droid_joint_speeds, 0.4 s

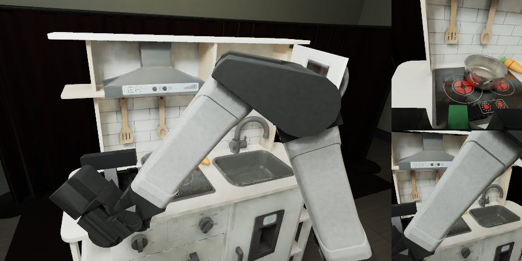R joints 63 117 60 13 70 37, 323 298 54, 95 -21 -24, -19 -98 9, 23. Camera -146 322 424, 86 -34 -39, -35 -94 4

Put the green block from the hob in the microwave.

[0.00, 0.02, -0.01, 0.02, 0.00, -0.01, 1.00]
